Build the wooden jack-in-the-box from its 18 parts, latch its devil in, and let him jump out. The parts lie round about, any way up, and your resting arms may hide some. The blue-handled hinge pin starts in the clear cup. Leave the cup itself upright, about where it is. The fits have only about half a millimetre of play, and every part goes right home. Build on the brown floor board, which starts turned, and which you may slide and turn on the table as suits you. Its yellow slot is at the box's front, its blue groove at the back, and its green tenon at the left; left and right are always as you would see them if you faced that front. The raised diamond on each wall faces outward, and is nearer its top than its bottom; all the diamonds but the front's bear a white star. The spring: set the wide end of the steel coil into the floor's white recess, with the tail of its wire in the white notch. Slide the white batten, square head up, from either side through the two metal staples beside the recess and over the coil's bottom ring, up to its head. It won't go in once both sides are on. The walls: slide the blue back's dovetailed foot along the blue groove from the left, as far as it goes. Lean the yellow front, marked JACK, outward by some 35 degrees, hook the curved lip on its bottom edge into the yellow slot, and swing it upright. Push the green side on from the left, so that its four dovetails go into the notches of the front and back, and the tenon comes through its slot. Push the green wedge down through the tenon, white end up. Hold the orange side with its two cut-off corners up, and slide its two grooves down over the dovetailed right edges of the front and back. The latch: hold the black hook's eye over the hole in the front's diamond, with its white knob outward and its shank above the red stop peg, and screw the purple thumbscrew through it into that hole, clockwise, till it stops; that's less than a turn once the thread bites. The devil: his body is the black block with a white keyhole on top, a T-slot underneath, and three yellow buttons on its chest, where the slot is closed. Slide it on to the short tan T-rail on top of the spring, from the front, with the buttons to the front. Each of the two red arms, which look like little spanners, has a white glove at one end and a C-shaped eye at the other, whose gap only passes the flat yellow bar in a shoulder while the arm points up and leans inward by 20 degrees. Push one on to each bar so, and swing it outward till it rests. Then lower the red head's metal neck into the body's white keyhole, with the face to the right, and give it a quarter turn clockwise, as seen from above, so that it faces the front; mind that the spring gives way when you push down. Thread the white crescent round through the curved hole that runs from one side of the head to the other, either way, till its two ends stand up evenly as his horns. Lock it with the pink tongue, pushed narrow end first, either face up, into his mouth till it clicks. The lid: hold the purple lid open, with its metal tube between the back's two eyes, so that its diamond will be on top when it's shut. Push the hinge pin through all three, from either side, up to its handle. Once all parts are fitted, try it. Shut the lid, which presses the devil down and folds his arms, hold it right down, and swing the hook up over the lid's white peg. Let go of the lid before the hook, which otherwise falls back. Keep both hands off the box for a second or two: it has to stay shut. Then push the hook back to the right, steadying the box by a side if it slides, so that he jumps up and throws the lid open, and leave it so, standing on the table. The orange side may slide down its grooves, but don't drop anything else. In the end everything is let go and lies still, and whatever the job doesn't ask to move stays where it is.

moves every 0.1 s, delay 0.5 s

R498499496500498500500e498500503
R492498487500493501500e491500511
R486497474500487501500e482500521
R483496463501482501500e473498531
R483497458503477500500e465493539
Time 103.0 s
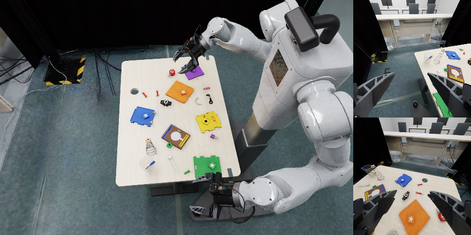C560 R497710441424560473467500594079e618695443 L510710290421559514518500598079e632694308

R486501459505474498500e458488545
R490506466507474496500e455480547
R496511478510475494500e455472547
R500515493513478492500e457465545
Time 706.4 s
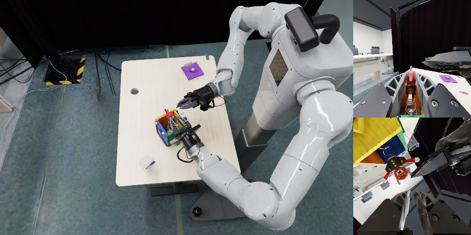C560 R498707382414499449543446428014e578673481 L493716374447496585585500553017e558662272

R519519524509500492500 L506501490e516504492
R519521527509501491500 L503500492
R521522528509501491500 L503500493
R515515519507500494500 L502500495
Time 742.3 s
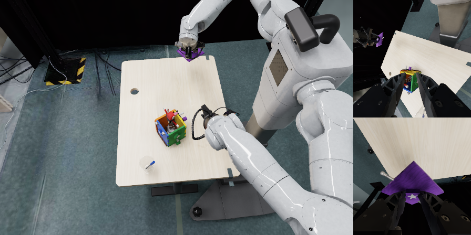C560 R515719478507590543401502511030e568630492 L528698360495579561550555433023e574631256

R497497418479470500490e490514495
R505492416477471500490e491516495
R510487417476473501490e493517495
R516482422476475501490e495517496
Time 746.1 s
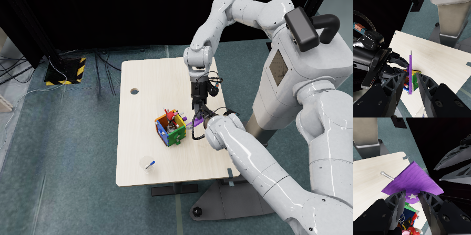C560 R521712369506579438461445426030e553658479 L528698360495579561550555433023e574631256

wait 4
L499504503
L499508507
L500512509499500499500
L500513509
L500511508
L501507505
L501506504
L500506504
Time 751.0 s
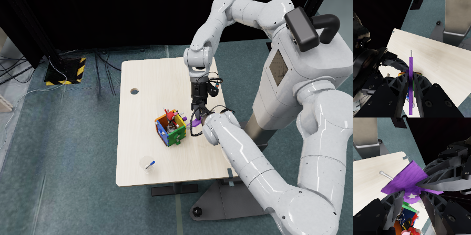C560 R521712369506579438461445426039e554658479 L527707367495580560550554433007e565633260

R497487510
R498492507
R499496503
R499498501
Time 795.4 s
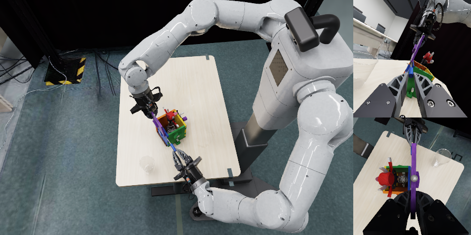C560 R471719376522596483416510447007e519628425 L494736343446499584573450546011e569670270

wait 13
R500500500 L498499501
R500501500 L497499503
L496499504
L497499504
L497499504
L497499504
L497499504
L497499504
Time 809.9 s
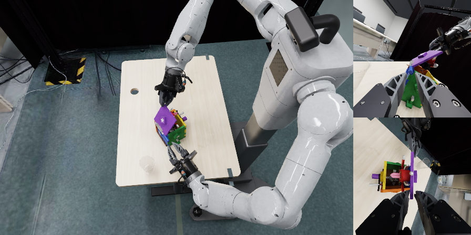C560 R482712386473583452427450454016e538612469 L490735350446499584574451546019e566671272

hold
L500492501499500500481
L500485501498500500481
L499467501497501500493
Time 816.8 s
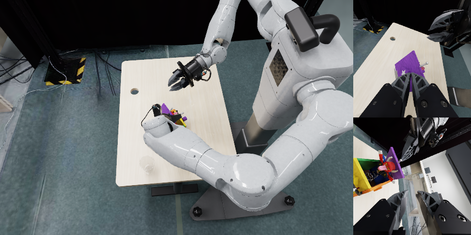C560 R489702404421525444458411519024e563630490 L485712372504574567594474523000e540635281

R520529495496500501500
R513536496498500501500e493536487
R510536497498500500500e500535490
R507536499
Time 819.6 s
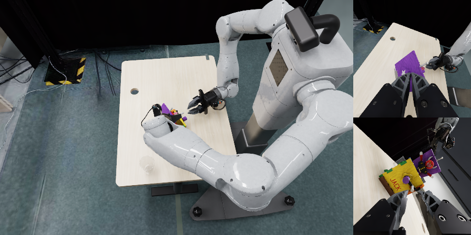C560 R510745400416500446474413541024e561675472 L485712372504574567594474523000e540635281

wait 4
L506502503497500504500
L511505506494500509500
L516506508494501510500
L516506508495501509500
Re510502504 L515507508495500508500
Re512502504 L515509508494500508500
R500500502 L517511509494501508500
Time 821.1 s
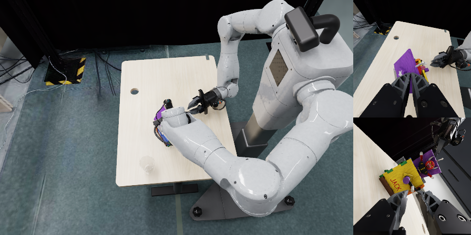C560 R510745400416500446473413541024e563676473 L489716375488581557596496527000e542635278

Re509502503 L516518506494501507500
L515519505494501507500
R500501500 L514519505494501507500
R497500498 L512518504494501506500
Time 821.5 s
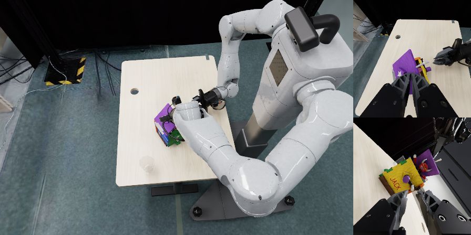C560 R510745400416500446473413541024e565676474 L493719377476583551596511526000e542637278

R496500497 L511517503495501505500
R494499496 L510515502496501504500
R494500496 L509514501496501503500
R496499497e505503500 L508510501e495499507
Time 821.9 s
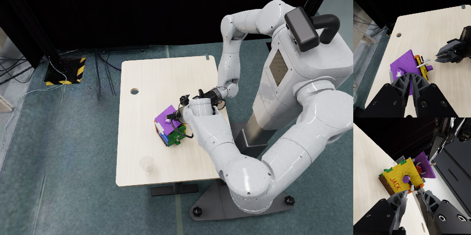C560 R510745400416500446474413541024e567676474 L496725379465583543593526525000e541641281

R496500496e505503500 L507509500499500500500e495496506
R496500498 L505507499
R497500498 L505506498498500500500
R497500497 L504506498
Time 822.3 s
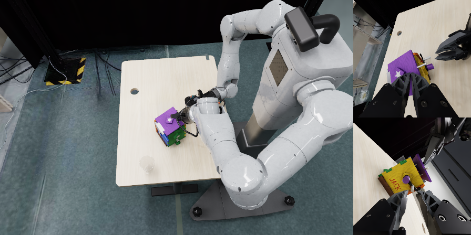C560 R509745399416501446473413541024e567677474 L497730380457582538590537522000e539644284

R496500496501501500500 L505508498
R496499497 L505507498
R497499497 L505508498498500500500
R498499498 L504508498e496498506
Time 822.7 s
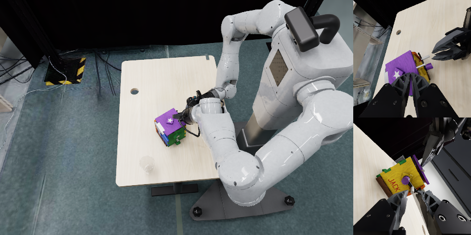C560 R507745398416500446473413541024e568677474 L498732381455582537589539522000e538644286

R498500498 L504507498e497496504
L503504498
L503504498
L503504498
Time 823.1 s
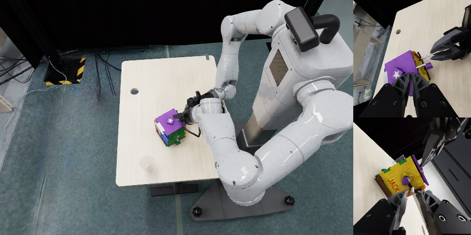C560 R506745398415501447474412540024e567678474 L499733381455582536589540521000e538644286

L503504497
L503504497
L503504498
L503504498
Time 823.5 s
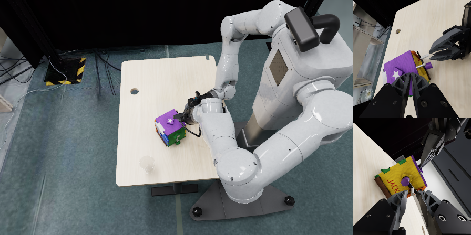C560 R505745397415501447474412540024e567678473 L499734381454581536589541521000e537644288

L503504497
L503504497
L503504497
L503504497
L503504498
R498500499499499500500 L503504498
R495500497498498500500 L503504497
R493499496 L503504497
R493499495 L503504497
R496499496500500500476 L503504497
R499499498500500500476 L503504497
R500499500500500500489 L503504497
R500500500499500500493 L503504498
R500500500499500500493 L503504498
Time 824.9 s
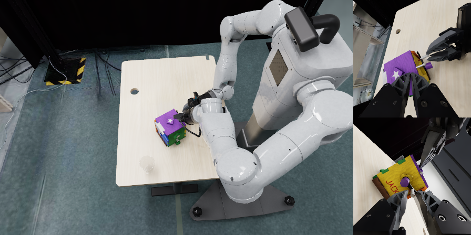C560 R503745396416500446473413541024e566678473 L499734381454581536589541521000e537644288

R500499500500500500493 L503504497
R500497499507500504493 L503504497
R501495499513500509493 L504504497
R501494499516500511493 L504504497
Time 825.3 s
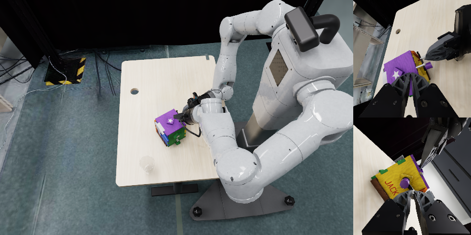C560 R503745395416500446473413541008e566678472 L499734381454581536589541521000e537644288

R501494499516500511493 L503504498
R501494498516500510493 L503504498
R501495498516500510493 L503504497
R502495498515499510493 L504504497
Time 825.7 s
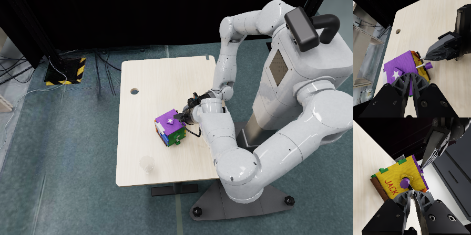C560 R503744395416500446477409535008e566678472 L499734381454581536589541521000e537644288

R502495497516499510493 L504504498
R502495497516500510493 L503504498
R502495497516500510493 L503504497
R503496496516499510493 L504504497
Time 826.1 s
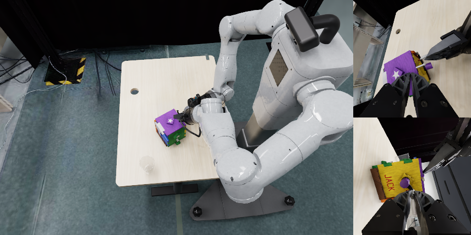C560 R503742394416500446492401512008e565677473 L499734381454581536589541521000e537644288

R503496496515499510493 L504504498
R503497495515499511493 L503504498
R503498495516500511493 L503504497
R503498495516500510493 L504504497
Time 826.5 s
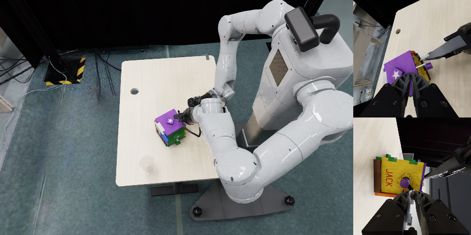C560 R504740393416500446507401488008e564676473 L499734381454581536589541521000e537644288

R503498495514499509493 L504504498
R502499499508501505493 L504504498
R503499499509501505493 L504504498
R503499498513500508493 L504504498
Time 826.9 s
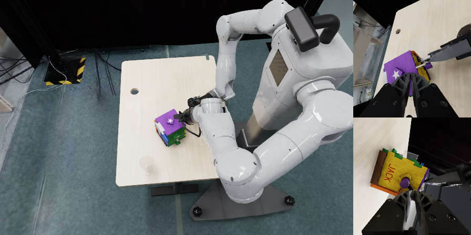C560 R505739392416500446523409465008e562676472 L499734381454581536589541521000e537644288

R503499499509501506493 L504504498
R502500500502501502493 L504504498
R502500500 L503504498
L503504498
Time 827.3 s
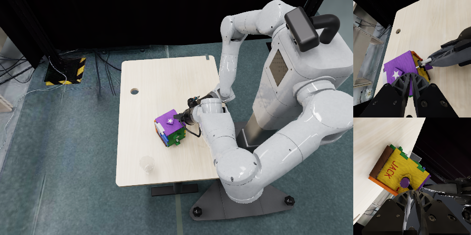C560 R505738390416500445533421449008e568678473 L499734381454581536589541521000e537644288

L503504498
L503504498
L503504498
L503504498
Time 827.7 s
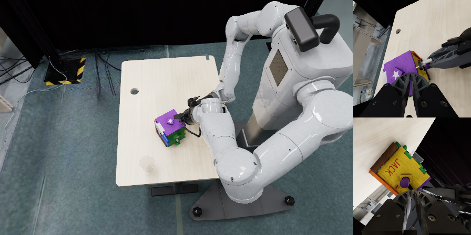C560 R506738390416500446538428441008e573680474 L499734380454581535589541521000e537644288

L503504498
L503504498
L503504498
L503504498
L503504498
L503504498
L503503498
L503502498
L503500498
L502498499
L502497500
L501496500
L501493500
L499489500500500501500e498488500
L504486491e503485492
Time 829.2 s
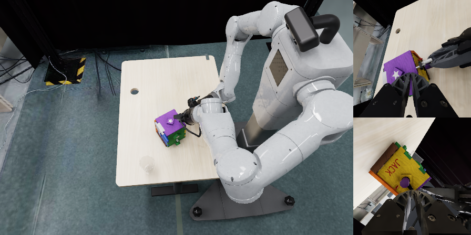C560 R506738390416500446538428442008e573680474 L499734380454582535589541521000e537643288

L510487482
L514490476
L513493479
L511495482
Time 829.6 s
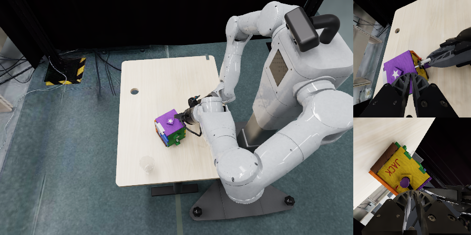C560 R506738390416500446538428442008e573680474 L500732380455582535589540521000e537642287

L509496486
L506496490
L505497492
L504497493
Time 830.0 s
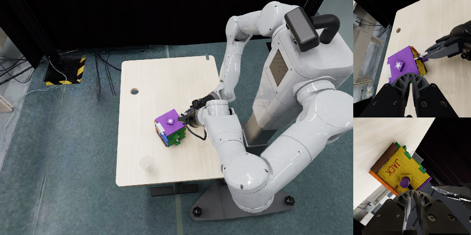C560 R506738390416500446538428442008e573680474 L504728373455582535589540520000e540637281

L504497493
L503497495
L502498496e502493497
L502498496e502493498
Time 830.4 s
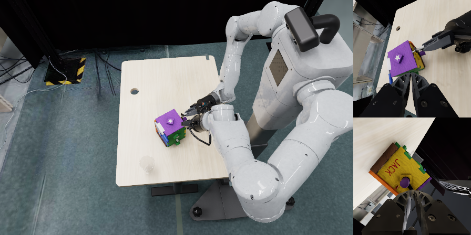C560 R506738390416500446538428442008e573680474 L508727368455582535589540520000e545635276

L502498495
L502498496
L501498497
L500498499
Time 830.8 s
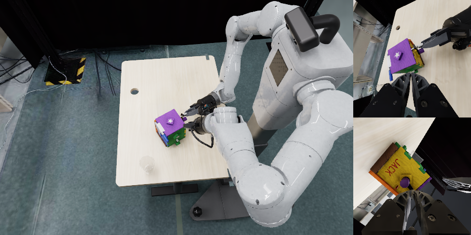C560 R506738390416500446538428442008e573680474 L509726365455582535589540521000e547634273

hold
hold
hold
hold
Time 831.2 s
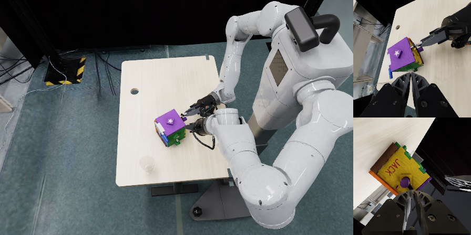C560 R506738390416500446538428442008e573680474 L510726363455582535589540520000e547633273

R500501500500500500515
R500501500500500500515
R500500499500500500511
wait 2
R499498499
R499498499
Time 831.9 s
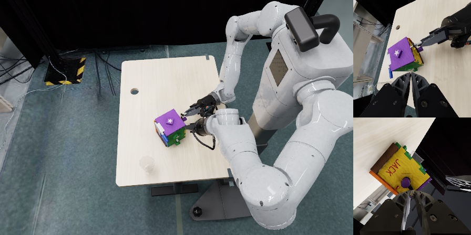C560 R506738390416500446538428441016e573680474 L510726363455582535589540520000e548633272

R503498502
R506498503
R506500505499500499500
R503500504
R502500504e516502502
R502499504e519503502
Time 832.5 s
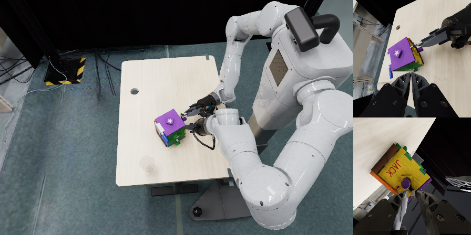C560 R506738390416500446538428442022e574680474 L510726363455582535589541521000e548633272

R503501508
R504501506
R504500504500501500500
R502499503e512502500
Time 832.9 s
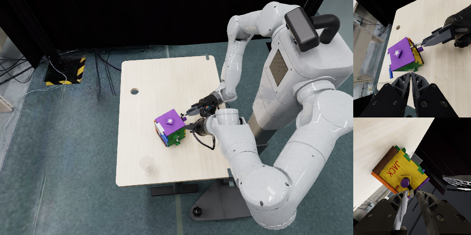C560 R509738390417500445538427443022e576679475 L510726363455582535589541521000e548633272

R500500502e511502500
R499501503
hold
hold
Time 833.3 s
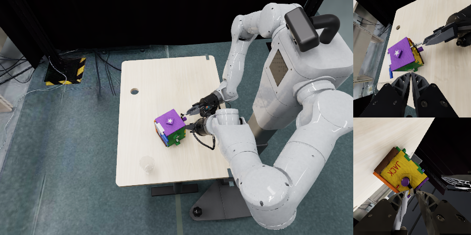C560 R510738391416500445537427443022e580680476 L510726363455582535589541521000e548633272

hold
hold
hold
hold
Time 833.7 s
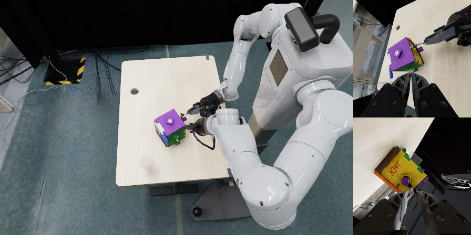C560 R510738392416500446537427442022e583680476 L510726363455582535589541521000e548633272

hold
hold
hold
hold
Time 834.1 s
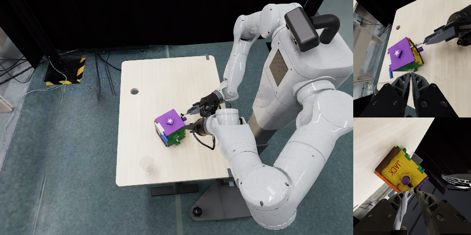C560 R510738392416500446537427442022e583680476 L510726363455582535589541521000e548633272

hold
hold
hold
hold
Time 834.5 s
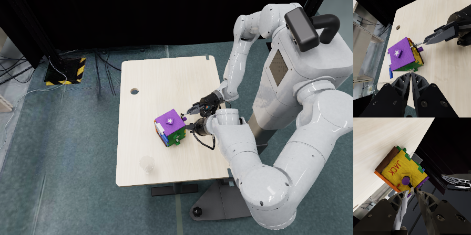C560 R510738392416500446537427442022e583680476 L510726363455582535589541521000e548633272

hold
hold
hold
hold
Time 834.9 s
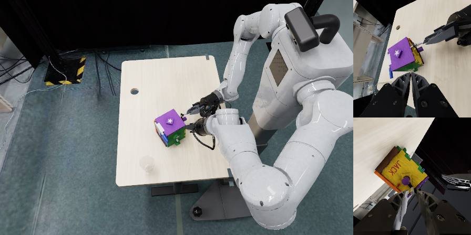C560 R510738392416500446537427442022e583680476 L510726363455582535589541521000e548633272

hold
R497499498499500499500
R494499496498501498500
R492498495
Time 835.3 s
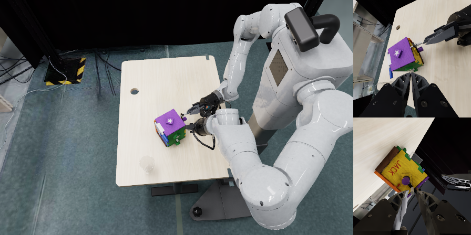C560 R510738392416500446537427442022e583680476 L510726363455582535589541521000e548633272

R492498494e509506496
R492499495e511506495
R493500498
R496501498500500499479
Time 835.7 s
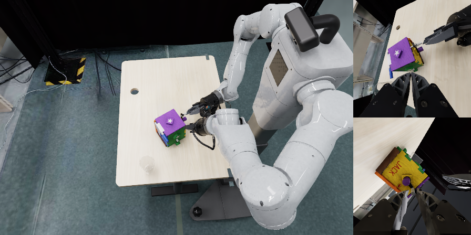C560 R510738392416501446536426443022e583680476 L510726363455582535589541521000e548633272

R498500499500500500479
R499499500500500500490
R499498500500500500493
R499498500500500500493
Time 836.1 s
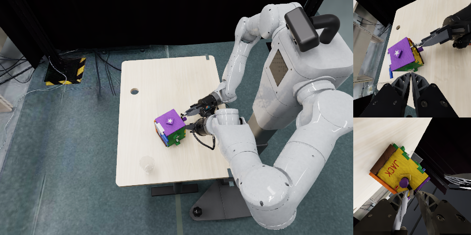C560 R507738390415501447535425443022e585682474 L510726363455582535589541521000e548633272

R499499500500500501493
R498499502493500496493
R497500504486500492493
R496500504484500491493e511503498
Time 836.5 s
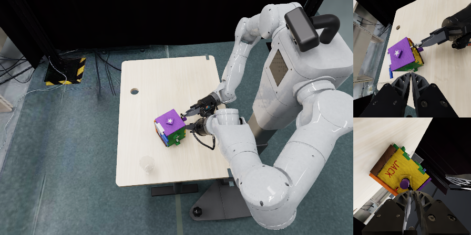C560 R506738389415501447535425443008e585683474 L510726363455582535589541521000e548633272

R496500505484501491493e511503498
R497501505484501490493
R497502504484501490493
R497502504484501491493
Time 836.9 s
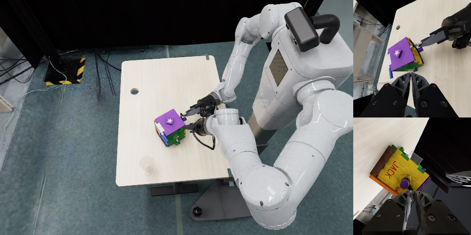C560 R506738390416501446531420449008e586683474 L510726363455582535589541521000e548633272

R497503504485500491493
R497503504485500490493
R497503504484501490493
R498503503484501491493
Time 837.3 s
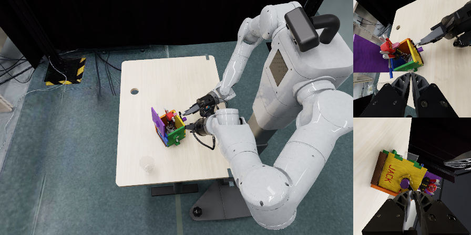C560 R505739391416501446518406470008e589683473 L510726363455582535589541521000e548633272

R498503503484500491493
R498503502485500491493e496500500
R498504502486500491493e495500500
R499502500491500494493
